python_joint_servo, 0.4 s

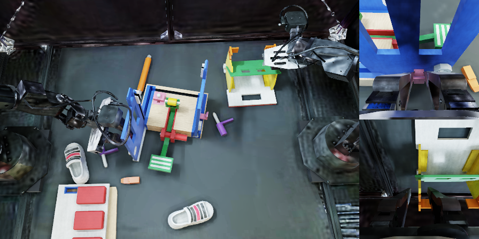R joints -48 -21 51 -29 40 60, 250 -321 118, 48 1 -87, -3 100 0, 29. L joints 22 -6 59 83 -25 -59, 43 127 69, -16 -70 -69, -98 21 2, 12. Camera -231 -17 837, 39 0 -92, -3 -100 -1
right.servo_j([-0.835, -0.362, 0.885, -0.501, 0.700, 1.054])
right.gripper.move(0.029)
left.servo_j([0.392, -0.113, 1.028, 1.454, -0.431, -1.028])
left.gripper.move(0.012)

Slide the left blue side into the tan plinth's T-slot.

right.gripper.move(0.030)
left.servo_j([0.422, -0.109, 1.022, 1.464, -0.439, -1.023])
left.gripper.move(0.000)
